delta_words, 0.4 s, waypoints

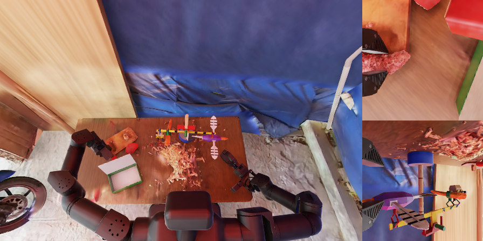R 249 1151 340, -66 -1 75, 2 -100 0, 61. L -522 1225 372, -9 99 10, -74 0 -68, 30. Camera 1268, -1 90 44, 100 1 0

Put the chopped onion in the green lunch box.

R right 0 tipaway 0 open 1 L right 18 up 159 near 36 tipaway 3 cw 8 tipright 3 close 30
